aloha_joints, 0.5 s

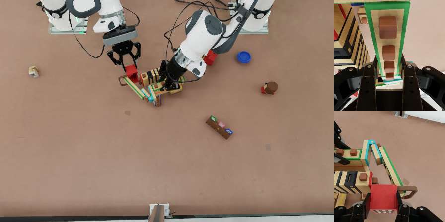R joints 20 -4 23 -142 -68 165 86, 409 -120 214, 58 22 -78, 34 -94 -1, 45. L joints -36 19 -10 -118 -30 163 -128, 479 12 185, 18 -47 -87, 94 33 2, 32. Camera 885 16 1050, -32 2 -95, 1 100 2
[-0.631, 0.335, -0.176, -2.058, -0.526, 2.839, -2.233, 0.37, 0.348, -0.062, 0.408, -2.480, -1.186, 2.888, 1.501, 0.51]

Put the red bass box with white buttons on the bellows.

[-0.631, 0.335, -0.176, -2.058, -0.526, 2.838, -2.233, 0.00, 0.375, -0.039, 0.416, -2.455, -1.191, 2.861, 1.529, 0.04]
